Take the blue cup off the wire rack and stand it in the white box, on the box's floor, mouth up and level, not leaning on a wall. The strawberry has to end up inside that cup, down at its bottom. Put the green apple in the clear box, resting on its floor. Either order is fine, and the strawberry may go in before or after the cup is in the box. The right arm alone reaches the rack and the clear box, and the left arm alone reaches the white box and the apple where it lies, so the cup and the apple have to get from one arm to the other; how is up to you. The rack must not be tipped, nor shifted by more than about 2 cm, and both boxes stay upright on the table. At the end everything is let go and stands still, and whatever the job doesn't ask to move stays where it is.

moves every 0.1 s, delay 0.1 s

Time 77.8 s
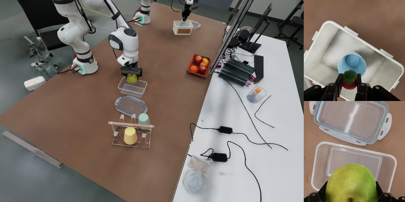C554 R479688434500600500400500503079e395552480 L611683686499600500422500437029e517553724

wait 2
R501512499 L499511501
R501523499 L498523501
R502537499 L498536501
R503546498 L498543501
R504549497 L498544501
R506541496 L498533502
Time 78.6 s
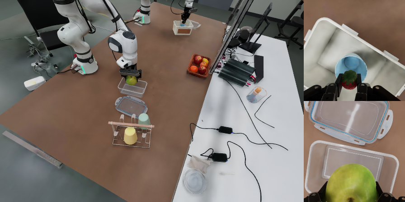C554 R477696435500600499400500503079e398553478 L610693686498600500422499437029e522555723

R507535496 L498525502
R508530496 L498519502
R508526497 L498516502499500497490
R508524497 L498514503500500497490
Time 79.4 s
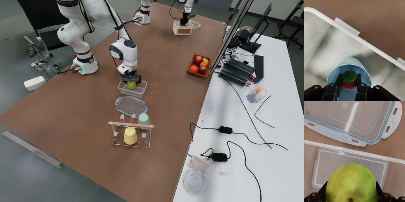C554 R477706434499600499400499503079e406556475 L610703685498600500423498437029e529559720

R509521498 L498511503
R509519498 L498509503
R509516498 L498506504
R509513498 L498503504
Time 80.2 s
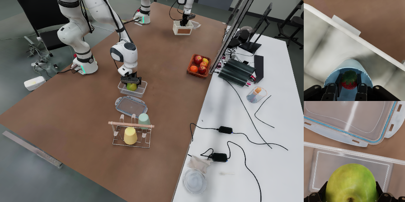C554 R478710434500600500400500504079e410558473 L611706685498600500423499436029e531560719

R504505499 L497500504
R501501499 L498498503
R499498499 L499497502
R498498500 L499496501
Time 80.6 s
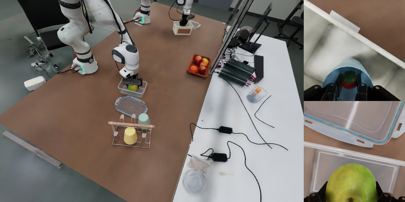C554 R480712434500600500400500503079e413559472 L610707686500600500423500437029e531559719

R497498500 L499496501
R497498500 L499496501
R497498501 L499497501
R498498501 L499498501
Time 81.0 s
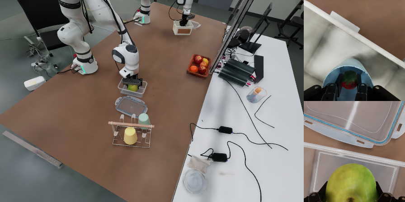C554 R479712433500600500400500503079e413559472 L610706686500600500422500437029e530559720

R498498502
R498498502
R498498501
R498498501
R498498501
R498497501
R498497501
R498497501
R499498501
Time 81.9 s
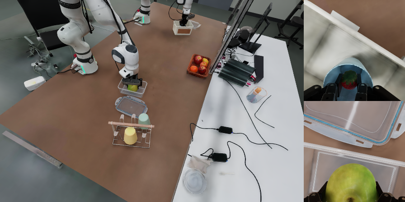C554 R479712434499600500400499503079e412559472 L610706686500600500422500437029e530559720

hold
hold
hold
hold
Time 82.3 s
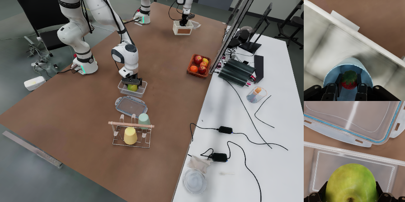C554 R479712434500600500400500503079e412559473 L610706686500600500422500437029e530559720

hold
R500500499500501500514 L500500500500501500514
R500500499500501500510 L501500500500501500506
R500500499500501500510 L501500500500501500506
R501500500500501500507
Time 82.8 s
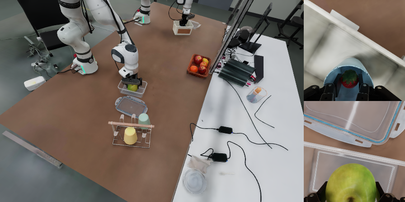C554 R479712434500600500400500503088e412559473 L610706686500600500422500437036e530559720

hold
hold
hold
hold
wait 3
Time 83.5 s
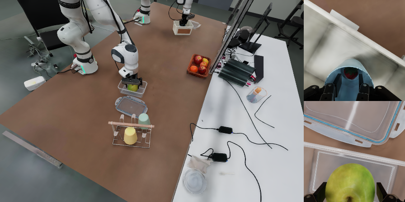C554 R479712434500600500400500504088e412559473 L610706686500600501422500437035e530559720

hold
hold
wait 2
R501488500 L501488500499499500493
R501477500 L501476500499499500493
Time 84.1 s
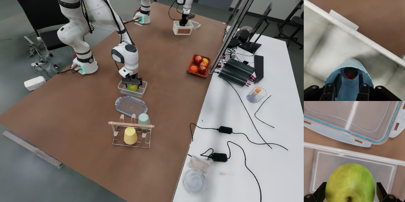C554 R479711434500600500400500504088e410558473 L610706686500600500422500438035e529558720

R500462500 L500459500499499500494
R498451501 L499446500
R497438500 L497433500
R496431500 L496425500
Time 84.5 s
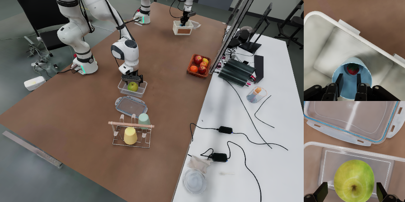C554 R480700434501600501400501505088e403555476 L611694686500600501422501438028e522556722

R495435498 L495431500
R494443497498499502500 L495439499
R493464496498499502500 L495463498
R493483495497499503500 L496482497
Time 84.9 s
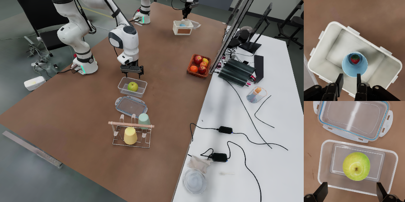C554 R481681436502600503400502505088e391551481 L611674687502600502422502438028e512552726

R494497493497498503500 L496497496
R494503493497498504500 L497503495498499502500
R494504493498498504500 L497504495498499502500
R495504493498499504500 L498503495498499502500
